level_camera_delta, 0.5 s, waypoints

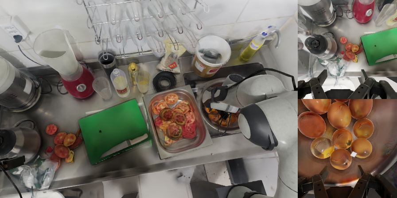R 416 1100 306, 3 97 -25, 62 -21 -75, 75. L -463 641 19, -3 97 25, 99 -1 16, 88. Camera 1207, 0 94 35, 100 0 0

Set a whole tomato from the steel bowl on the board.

R501548497500500500499 L500500500500500500499
